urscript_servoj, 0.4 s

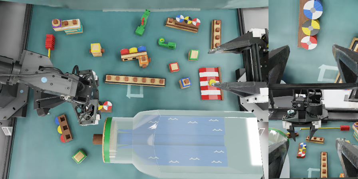R joints 0 -54 67 -2 -8 -1, 2 -177 295, -1 100 -9, 100 1 4, 65. L joints -7 4 29 0 54 167, -45 126 84, -2 -5 -100, 99 11 -2, 58. Camera -126 4 667, 21 -1 -98, 1 -100 1
servoj([0.0011, -0.9470, 1.1769, -0.0343, -0.1449, -0.0219]) # right
rq_move(0) # right
servoj([-0.1243, 0.0663, 0.5073, -0.0075, 0.9379, 2.9081]) # left
rq_move(27) # left

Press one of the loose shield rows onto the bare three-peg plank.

servoj([-0.1417, 0.1364, 0.5006, 0.0050, 0.9142, 3.0017]) # left
rq_move(33) # left
